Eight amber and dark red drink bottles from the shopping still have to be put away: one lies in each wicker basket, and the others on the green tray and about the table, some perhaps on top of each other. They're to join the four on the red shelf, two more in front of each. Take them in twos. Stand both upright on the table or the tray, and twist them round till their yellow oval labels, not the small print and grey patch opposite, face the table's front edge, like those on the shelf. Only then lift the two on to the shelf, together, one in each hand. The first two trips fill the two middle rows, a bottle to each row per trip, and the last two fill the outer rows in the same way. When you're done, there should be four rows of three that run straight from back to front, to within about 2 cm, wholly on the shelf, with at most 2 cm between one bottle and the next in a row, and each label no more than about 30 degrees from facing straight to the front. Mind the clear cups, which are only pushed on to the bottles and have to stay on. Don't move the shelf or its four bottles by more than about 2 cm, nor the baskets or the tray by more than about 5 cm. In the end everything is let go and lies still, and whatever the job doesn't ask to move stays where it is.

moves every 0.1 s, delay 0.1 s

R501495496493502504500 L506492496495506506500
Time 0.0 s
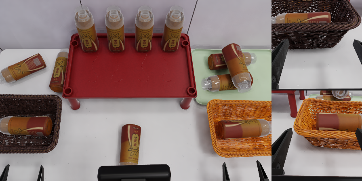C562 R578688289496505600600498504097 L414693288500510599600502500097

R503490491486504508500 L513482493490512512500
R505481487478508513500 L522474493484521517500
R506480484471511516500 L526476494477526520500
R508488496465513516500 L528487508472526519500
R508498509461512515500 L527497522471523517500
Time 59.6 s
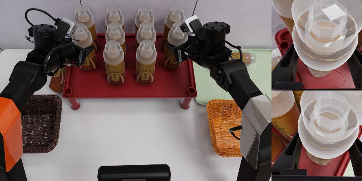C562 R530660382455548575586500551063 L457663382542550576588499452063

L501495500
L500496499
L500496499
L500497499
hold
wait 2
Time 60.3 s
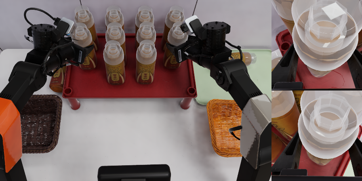C562 R530660382455548575586500551063 L456662382542549576588499452063

hold
R500505505501497501490 L500503505501502499490
R501509510503493502490 L499507511502503498490
R502513509502496501490 L498511510
R503515504 L498515505
R500510500499500499517 L500511501498501500517
R500504500500500500517 L501507500498501500517
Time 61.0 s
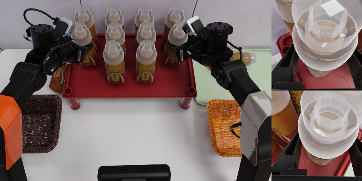C562 R530662385449544574583500556065 L456663384545545577586499450065

R500507499498500499512 L500509499497500501512
R500519497494500498500 L500521499493500502500
R500523498493500498500 L500525499493500502500
R500524498493500498500 L500526500493500502500
R500519499494500498500 L500522500494500501500
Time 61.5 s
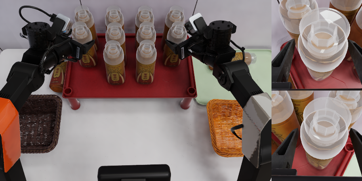C562 R530658385449539576583499556078 L456658384546541579586501449078

R500513500496500499500 L500514500496500501500
R500506500 L500507500
R509507484492500499500 L494508487494502501500
R517510468485499499500 L487512473489504502500
R541517461476508502500 L465520467483499502500
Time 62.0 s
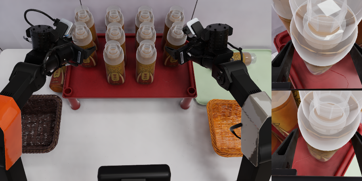C562 R532665381449550570582504557078 L456666382547550573585497447078

R561522462470518505500 L448518467481493501500
R569527484469533513500 L432521487481482498500
R566528507471544518500 L426522507483473494500
R557530523476546520500 L426525515485470494491
R550535527478545521500 L428532514486471495491
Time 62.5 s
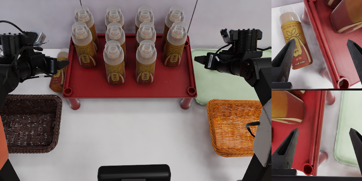C562 R560676374467573559592540501078 L429676373534569564594478473077

R548536525481545522500 L459543509485483496495
R550536522483546521500 L487553505484494497500
R548533517485543519500 L512549502486502497500
R545530515487541518500 L521539500489505498500
R536525511491532514500 L518521500494504499500
